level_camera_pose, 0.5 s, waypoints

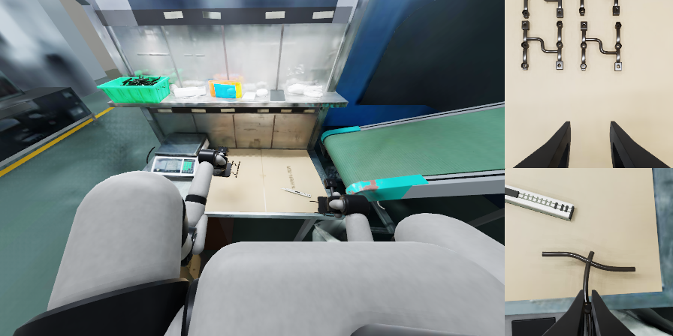R 321 593 343, 4 86 51, 100 0 -8, 5. L -153 552 515, 6 87 50, 99 0 -12, 29. Base. Camera 661, -1 71 71, 100 1 0
R580648336504586551600500492005 L462638379506587550599500488029 B500500500

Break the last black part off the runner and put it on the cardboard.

R580648336504586551600500492000 L462638379506586550599500488030 B476498500
